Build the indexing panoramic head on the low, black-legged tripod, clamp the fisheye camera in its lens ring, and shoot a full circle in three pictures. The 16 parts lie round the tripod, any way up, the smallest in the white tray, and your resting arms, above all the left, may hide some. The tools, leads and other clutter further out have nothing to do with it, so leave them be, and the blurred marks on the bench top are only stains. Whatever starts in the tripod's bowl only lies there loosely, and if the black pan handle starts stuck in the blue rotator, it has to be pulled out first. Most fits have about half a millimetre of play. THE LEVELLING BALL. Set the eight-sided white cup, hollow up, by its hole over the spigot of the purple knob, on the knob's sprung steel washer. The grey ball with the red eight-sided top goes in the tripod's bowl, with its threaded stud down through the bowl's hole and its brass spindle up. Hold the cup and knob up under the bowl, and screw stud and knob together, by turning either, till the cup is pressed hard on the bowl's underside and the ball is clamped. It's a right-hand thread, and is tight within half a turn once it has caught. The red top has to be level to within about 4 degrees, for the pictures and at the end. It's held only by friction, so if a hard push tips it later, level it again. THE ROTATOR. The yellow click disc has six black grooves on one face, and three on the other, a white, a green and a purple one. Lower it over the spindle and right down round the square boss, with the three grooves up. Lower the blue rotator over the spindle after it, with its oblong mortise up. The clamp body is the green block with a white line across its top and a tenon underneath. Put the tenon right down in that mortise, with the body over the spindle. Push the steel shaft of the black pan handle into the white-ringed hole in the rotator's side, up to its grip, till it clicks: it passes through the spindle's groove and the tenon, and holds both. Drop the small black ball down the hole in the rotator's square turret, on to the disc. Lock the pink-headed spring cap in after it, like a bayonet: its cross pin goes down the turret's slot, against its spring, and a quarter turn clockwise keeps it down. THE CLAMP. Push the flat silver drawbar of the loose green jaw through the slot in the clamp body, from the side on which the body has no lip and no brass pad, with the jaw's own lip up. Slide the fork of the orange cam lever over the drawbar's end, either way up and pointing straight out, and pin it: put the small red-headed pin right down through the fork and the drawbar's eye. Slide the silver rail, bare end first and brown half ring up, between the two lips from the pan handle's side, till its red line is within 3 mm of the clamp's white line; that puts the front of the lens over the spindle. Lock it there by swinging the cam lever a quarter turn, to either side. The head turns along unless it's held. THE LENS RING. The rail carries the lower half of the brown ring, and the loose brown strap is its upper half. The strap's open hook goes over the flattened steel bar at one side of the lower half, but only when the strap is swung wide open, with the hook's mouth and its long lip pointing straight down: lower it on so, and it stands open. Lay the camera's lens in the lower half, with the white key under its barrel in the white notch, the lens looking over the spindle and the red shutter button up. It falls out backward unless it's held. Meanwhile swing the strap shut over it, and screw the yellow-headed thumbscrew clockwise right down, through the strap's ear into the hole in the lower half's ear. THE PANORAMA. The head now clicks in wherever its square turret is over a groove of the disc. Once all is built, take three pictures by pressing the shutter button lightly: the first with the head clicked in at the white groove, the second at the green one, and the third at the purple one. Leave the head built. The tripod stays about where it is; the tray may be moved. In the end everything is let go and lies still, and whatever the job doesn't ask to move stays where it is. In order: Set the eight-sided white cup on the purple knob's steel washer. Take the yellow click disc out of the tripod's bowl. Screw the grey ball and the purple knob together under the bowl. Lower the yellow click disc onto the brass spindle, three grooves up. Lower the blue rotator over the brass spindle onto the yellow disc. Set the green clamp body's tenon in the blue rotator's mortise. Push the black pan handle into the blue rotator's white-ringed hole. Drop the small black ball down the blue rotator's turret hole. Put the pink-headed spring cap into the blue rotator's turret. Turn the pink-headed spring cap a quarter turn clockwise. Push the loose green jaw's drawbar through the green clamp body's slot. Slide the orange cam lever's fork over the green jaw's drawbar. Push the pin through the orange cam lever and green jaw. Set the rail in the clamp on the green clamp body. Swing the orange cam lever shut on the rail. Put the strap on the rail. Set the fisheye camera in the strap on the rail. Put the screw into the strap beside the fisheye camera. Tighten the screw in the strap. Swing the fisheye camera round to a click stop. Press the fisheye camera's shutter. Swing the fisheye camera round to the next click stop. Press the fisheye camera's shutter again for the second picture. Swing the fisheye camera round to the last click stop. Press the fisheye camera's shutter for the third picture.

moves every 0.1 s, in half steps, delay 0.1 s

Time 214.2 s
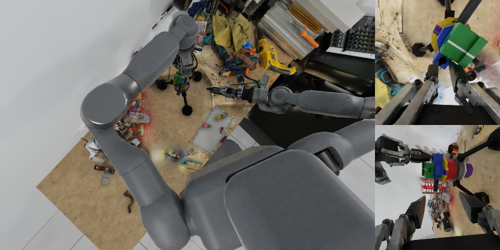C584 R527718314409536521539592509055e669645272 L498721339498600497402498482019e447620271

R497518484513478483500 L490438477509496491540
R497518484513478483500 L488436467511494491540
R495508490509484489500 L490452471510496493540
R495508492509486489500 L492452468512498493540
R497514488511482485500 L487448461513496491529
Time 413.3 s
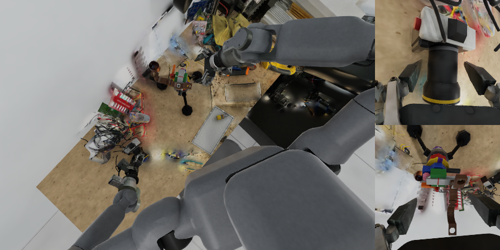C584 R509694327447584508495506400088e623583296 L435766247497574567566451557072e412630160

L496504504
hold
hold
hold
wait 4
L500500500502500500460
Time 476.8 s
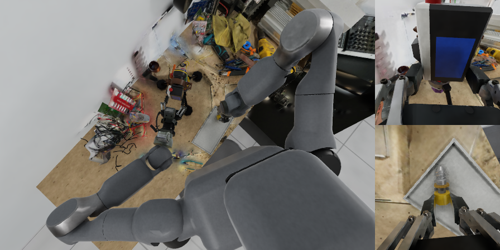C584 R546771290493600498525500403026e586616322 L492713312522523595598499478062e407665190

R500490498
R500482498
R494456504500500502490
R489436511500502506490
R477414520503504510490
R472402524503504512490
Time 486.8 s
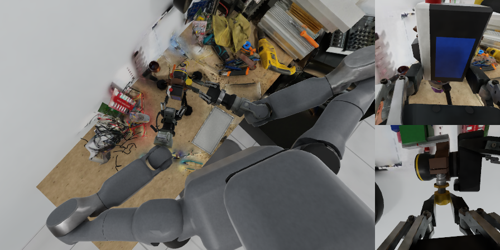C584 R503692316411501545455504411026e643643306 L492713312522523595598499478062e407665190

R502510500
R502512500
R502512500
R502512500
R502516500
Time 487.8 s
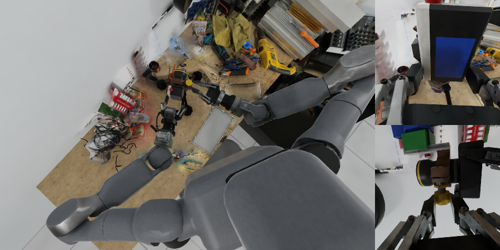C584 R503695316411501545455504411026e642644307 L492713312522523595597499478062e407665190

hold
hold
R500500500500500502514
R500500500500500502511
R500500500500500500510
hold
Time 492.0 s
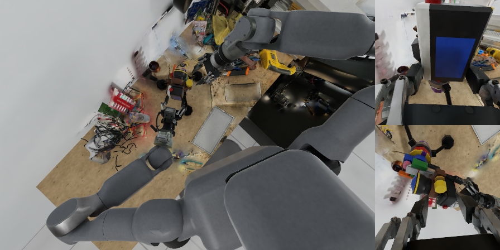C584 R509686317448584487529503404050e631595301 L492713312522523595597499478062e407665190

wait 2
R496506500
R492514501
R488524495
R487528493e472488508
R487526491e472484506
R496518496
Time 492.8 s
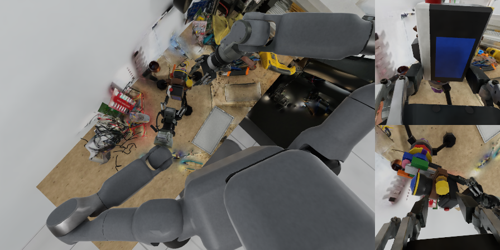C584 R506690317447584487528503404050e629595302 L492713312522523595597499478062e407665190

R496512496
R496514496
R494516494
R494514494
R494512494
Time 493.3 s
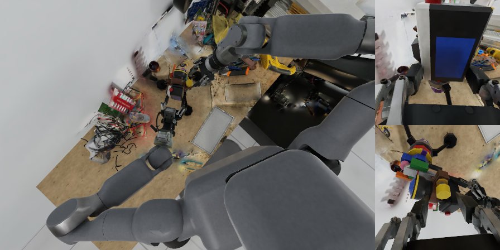C584 R505693316447584488528504404050e626594303 L492713312522523595597499478062e407665190

R494510494e484492503
R494510494e484492503
R500508500
hold
hold
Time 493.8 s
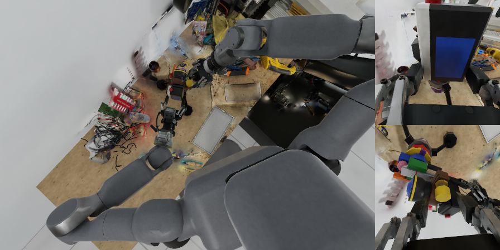C584 R504695316447584487528503404050e623593304 L492713312522523595597499478062e407665190

hold
R500502498500498500500
R500502496500496498500
R500502496
hold
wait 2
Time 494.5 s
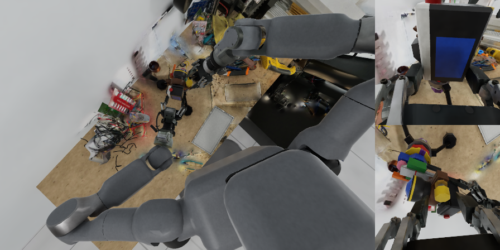C584 R504695315448584486530503405050e623593304 L492713312522523595597499478062e407665190

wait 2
R500500500500500500460
R500500500500500500460
R500500500500500500460
R500500500500500502476
R500500500500500502475
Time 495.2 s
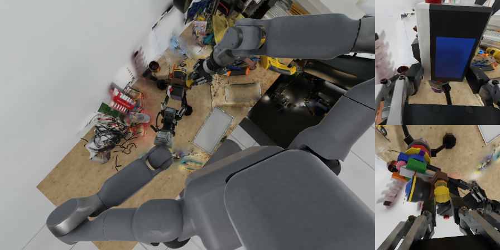C584 R504695315448584486530503405026e623593304 L492713312522523595597499478062e407665190

R500500500498500500476
hold
hold
hold
hold
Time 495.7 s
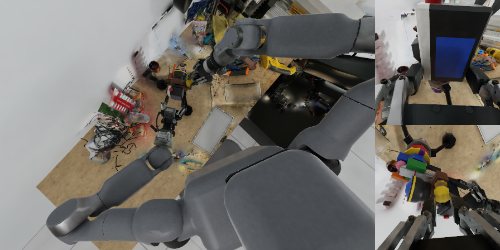C584 R504695316448584486530502405026e623593304 L492713312522523595597499478062e407665190

R500500500500514500490
R498502500498528500490
R500502500500534500490
R500502500500536500490
R502502500500538500490e497474482
R502502500500538500490e487462479
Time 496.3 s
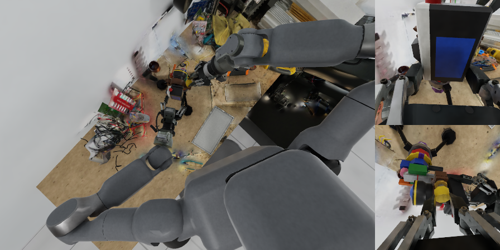C584 R503695316446584498503500400026e625593303 L492713312521523595598499478062e407665190

R504504500502536498490
R504502500502536498490
R504502500502536500490
R504502500504538500490e467466488
R504502500504538498490e457462489
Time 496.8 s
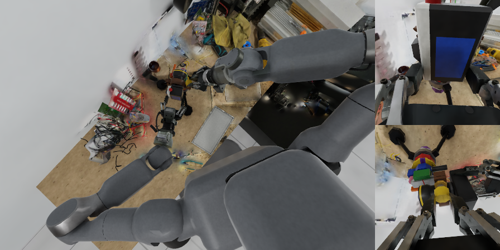C584 R503695316449584519464499407026e620586300 L492713312521523595598499478062e407665190

R502502500502536498490
R502502500502536498490
R502502500502538498490
R502502500502538498490
R502502500502536498490
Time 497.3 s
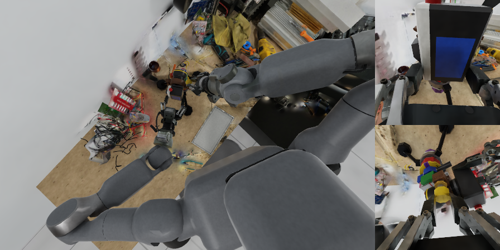C584 R504696316458584534436499423026e610579299 L492713312522523595598499478062e407665190

R500502500502536498490
R500502500502538498490
R500502500502538498490
R500502500502538500490
R500502500500538500490
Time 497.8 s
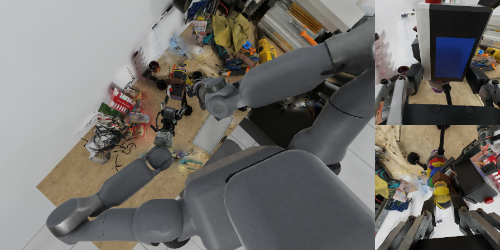C584 R504696317473584547413499450026e595576299 L492713312522523595598499478062e407665190

R500502500500538498490
R500502500500538498490
R500502500500538498490
R500502500500538498490e449520513
R500500500502538500490e451524515
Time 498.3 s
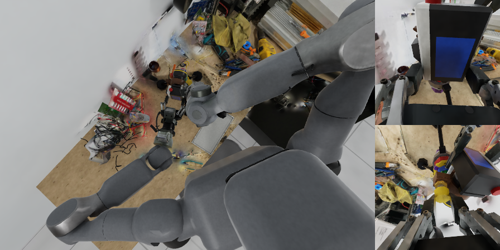C584 R504696317491584553401500483026e580577299 L492713312522523595597499478062e407665190

R500502500500536500490
R500502500500534500490
R498502500500520500490
hold
hold
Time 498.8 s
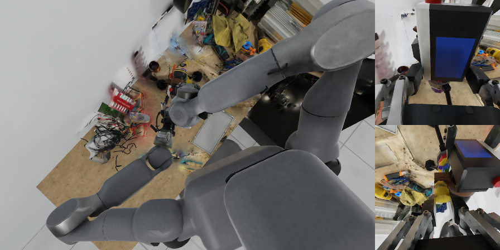C584 R505696317505584554400500509026e571580301 L492713312522523595597499478062e407665190

hold
hold
R500500500500500500514
R500500500500500500512
R500500500500500500511
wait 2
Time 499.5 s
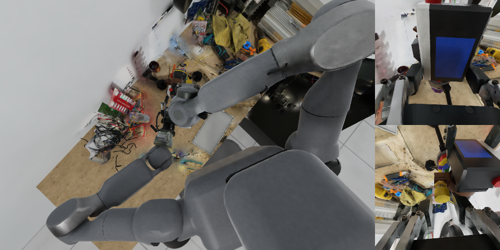C584 R504696317505584554400500509037e572580301 L492713312522523595597499478062e407665190

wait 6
R500492500500498500500
R500482500498496500500
R500482502494482498500
R502490502490470499500
R504496500486466501500
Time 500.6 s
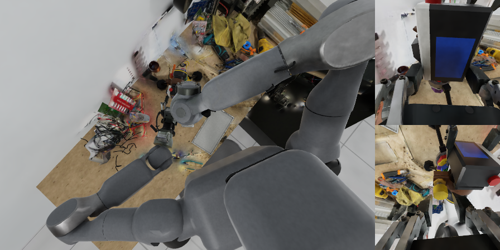C584 R504694316498586550400501496037e578580301 L492713312522523595597499478062e407665190

R506498500486466499500
R508498501486466497500
R506498502486464497500
R506498504486466497500
R506498504486466495500
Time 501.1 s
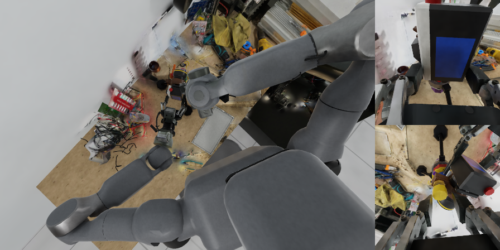C584 R504694316487592537406501466037e592582304 L492713312522523595597499478062e407665190

R504500504488466495500
R504500506490466495500
R504502504492466495500
R502500504494464496500
R502500502496464498500
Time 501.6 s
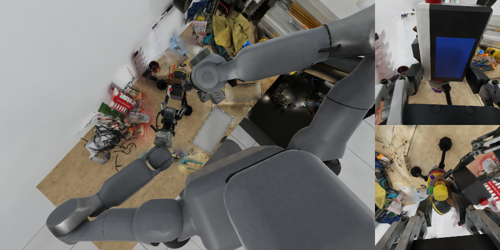C584 R504694316481596523426501433037e602587307 L492713312522523595597499478062e407665190

R504500502498464500500
R502500500500462500500
R502502498500462500500
R502502498498462500500e526514502
R502500498498462502500e499444458
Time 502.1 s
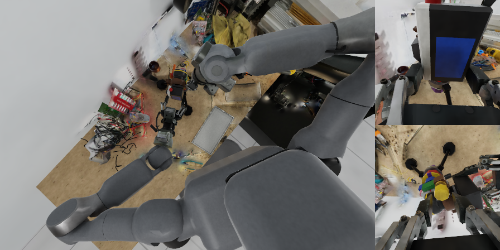C584 R504694316476596516451502413037e608590308 L492713312522523595597499478062e407665190

R506500506500464500500
R515498509504464496500
R513498509502464498500e483452461
R509498507502464498500e493476478
R507498510502464498500
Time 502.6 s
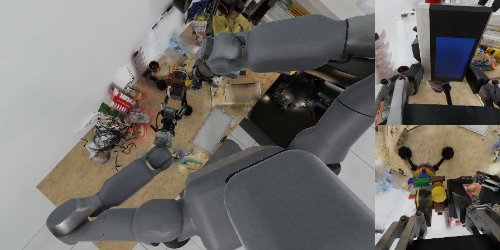C584 R504694315471596505485501401037e606579300 L492713312522523595598499478062e407664190

R504500506500462500500
R500500502498464500500e487488491
R498500500498464502500e470468476
R507498510504462498500
R509500509502464498500
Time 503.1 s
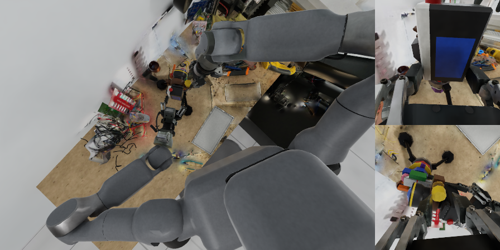C584 R505694315471596495524502403037e603577298 L492713312522523595598499478062e407664190

R501498508502462500500e473486490
R500502506500462500500e469488492
R505500508502462498500
R505500508502464500500
R502502504500464500500
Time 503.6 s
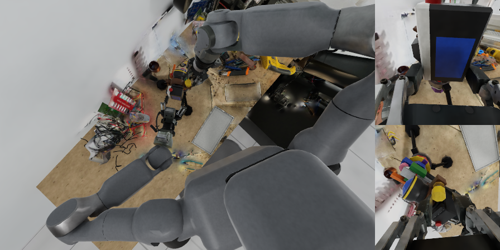C584 R505693315474596487554503416037e598575298 L492713312522523595598499478062e407664190

R502502504500462500500
R498502504500462500500
R498500502500462500500
R498500502500462500500
R498500502500462500500
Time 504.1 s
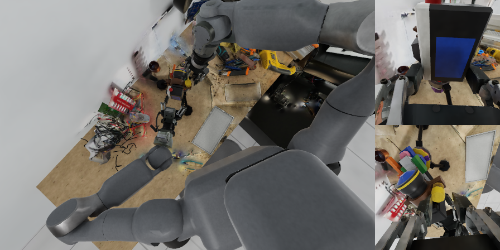C584 R506694316482596478582503443037e593578301 L492713312522523595598499478062e407664190

R496500502500462500500
R496500502502460500500
R496500502502460500500
R496500500500462500500e483522519
R496502500500464500500e485524521
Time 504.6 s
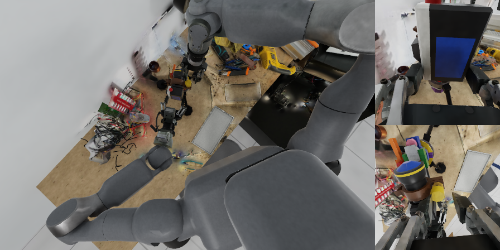C584 R506694316490596474596503472037e588580303 L492713312522523595598499478062e407664190

R496502500498464500500
R498508500500478500500
R496512500500494500500
R500516498
R502516498e505518514
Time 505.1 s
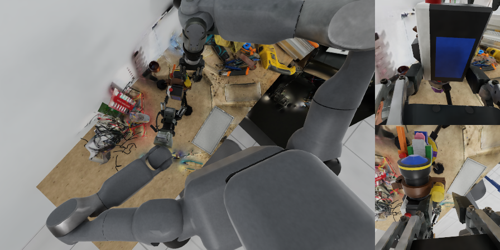C584 R505694317494596473600503491037e586584306 L492713312522523595598499478062e407664190

R504516498e507516514
R506514498
R506514498
R508514497
R508514497
R508514497
R508514497
R508514497
R504516496499506490500
R500516496499510480500
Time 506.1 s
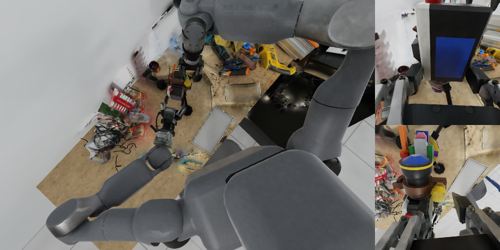C584 R505694317494596473600503491037e586586307 L492713312522523595598499478062e407664190

R500518496499506484500
R498520498501506484500
R496510500501512480500
R492502501501508488500
R496502502
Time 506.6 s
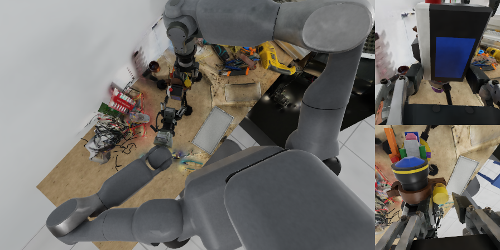C584 R504697315507596473598488483037e576586307 L492713312522523595598499478062e407664190

R502500504
hold
hold
hold
hold
R500500502500500500463
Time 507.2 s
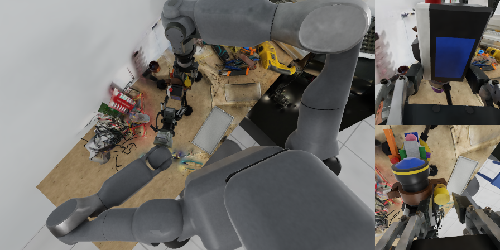C584 R504697316507596473598488482037e575587307 L492713312522523595598499478062e407664190

R498500500500500500463
R500500500500500500474
R500500500500500500475
R500500500500500500475
R500500500500500500475
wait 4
R500500500500512504490
R502500500501524508490
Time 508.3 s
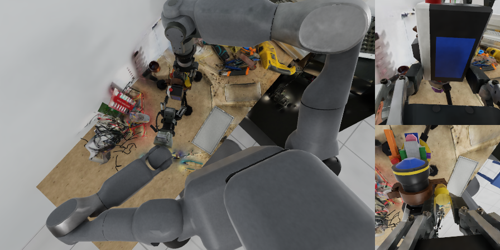C584 R504697316506596473597488479026e577586307 L492713312522523595598499478062e407664190

R504500500501532514490
R504500500503534516490
R504500500503536514490
R504502500503536510490
R502502500500536506490e544498497
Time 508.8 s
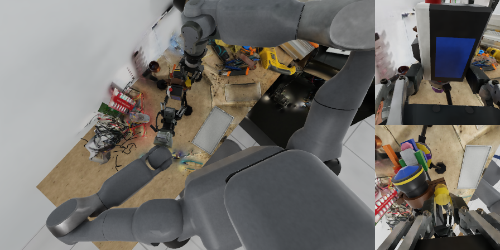C584 R504697316489596475588498453026e588583306 L492713312522523595598499478062e407664190

R502502500500538502490e534498498
R500500500500538502490
R500500500502538500490
R500502500502538500490
R502502500502536500490
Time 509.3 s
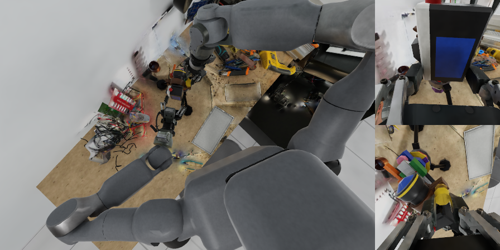C584 R504697316480596481567499425026e595582304 L492713312522523595598499478062e407664190

R502500500500538502490
R502500500500538502490
R502502500502538500490
R500500500502536500490e494472476
R500500500502536500490e486464467
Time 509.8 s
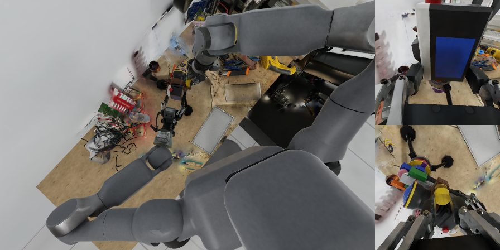C584 R504697316473596490533499406026e600580302 L492713312522523595598499478062e407664190

R502502502502536498490
R502502500502536498490
R502500500502536500490e478464463
R502500500502536500490e465452452
R502500502504536498490
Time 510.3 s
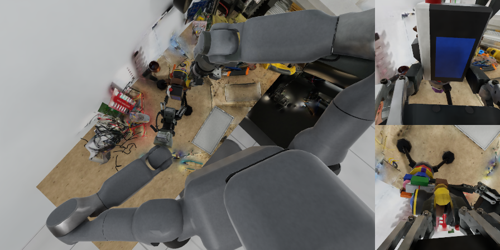C584 R504697316472596498502499400026e598574296 L492713312522523595598499478062e407664190

R502500500502536498490
R502500500502534500490e469470462
R502500500502528500490e467472462
R502500500502524498490
R502500500502522498490
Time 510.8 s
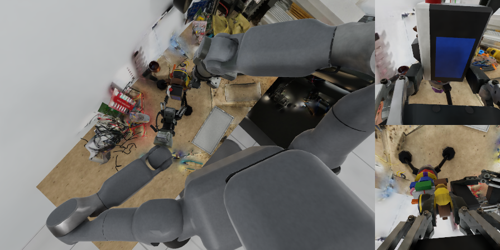C584 R504697316473596507471499404026e591566287 L492713312522523595598499478062e407665190

R502500500502522500490
R502500500502522500490
R502500500502522500490e496500498
R500500502502524498490e500504506
R500500500500524498490
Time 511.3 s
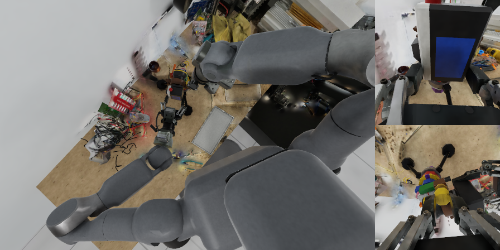C584 R504698316475596514451500413026e587564283 L492713312522523595598499478062e407665190

R500500500500522500490
R500500500502522500490e501504508
R500500500502512500490e507508514
hold
hold
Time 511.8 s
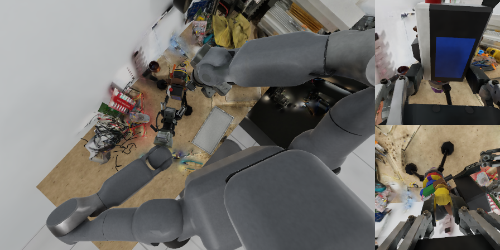C584 R504698316478596518437500422026e587565284 L492713312522523595598499478062e407665190

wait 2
R500500500500510500490
R500500500500520500490
R500500500502522498490e499508514
R500500500502524498490e508516526
R498500500500524500490
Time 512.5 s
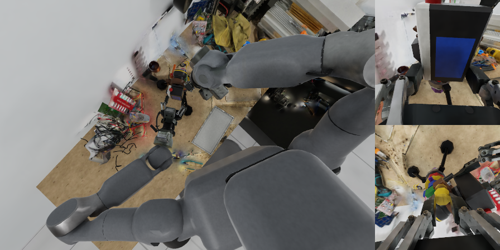C584 R504698316482596521426501433026e586565285 L492713312522523595597499478062e407665190

R498500500500522500490
R500500500500522500490e501512518
R500500500500524500490e506518526
R500500500500524500490
R500500500500524500490
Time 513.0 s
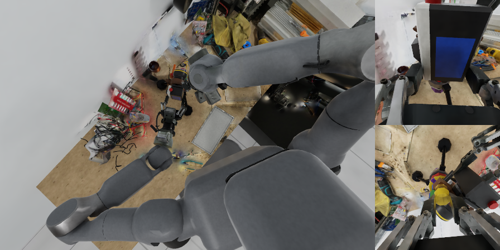C584 R504698316486596524413500451026e586568290 L492713312522523595597499478062e407665190

R500500500502524498490e497516522
R500500500502522498490e502522530
R500500500500524500490
R500500500500524500490
R500500500500524500490e493516520
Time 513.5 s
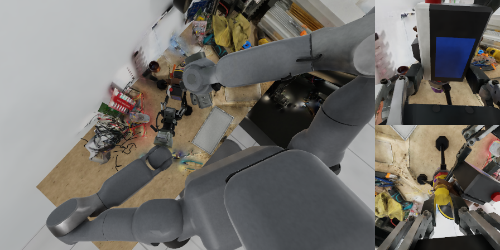C584 R504698316492596527404500470026e584571293 L492713312522523595597499478062e407665190

R500500500500500500490
R500500500500500500490
hold
hold
hold
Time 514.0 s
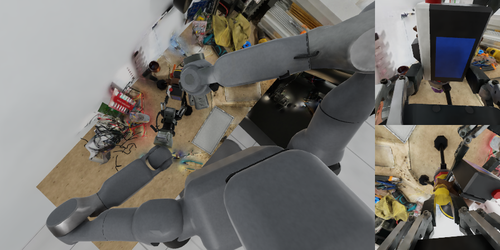C584 R504698316493596527404500474026e584572295 L492713312522523595597499478062e407665190

Re493492488
Re493492488
hold
hold
hold
